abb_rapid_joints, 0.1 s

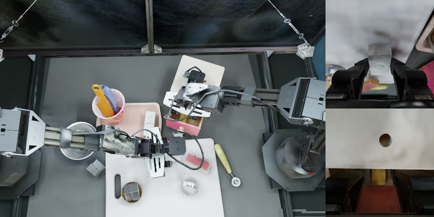R joints -23 14 19 -5 55 91, 161 -115 42, 9 -3 -100, -34 -94 -1, 33. L joints 2 26 13 6 20 -8, 23 -55 23, 4 -51 -86, 100 8 0, 36. Camera -170 -17 995, 35 -2 -94, -3 -100 1
T_ROB_R: MoveAbsJ [-23.4,14.4,18.8,-5.3,55.2,90.7], vmax, fine, tool0;
T_ROB_R: g_MoveTo 32.5;
T_ROB_L: MoveAbsJ [2.1,25.8,13.2,6.3,20.0,-8.5], vmax, fine, tool0;
T_ROB_L: g_MoveTo 35.7;

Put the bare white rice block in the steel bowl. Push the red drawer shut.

T_ROB_R: MoveAbsJ [-22.9,12.3,18.3,-5.3,58.7,90.8], vmax, fine, tool0;
T_ROB_R: g_MoveTo 32.0;
T_ROB_L: MoveAbsJ [2.3,23.7,12.8,5.2,23.5,-7.1], vmax, fine, tool0;
T_ROB_L: g_MoveTo 20.0;
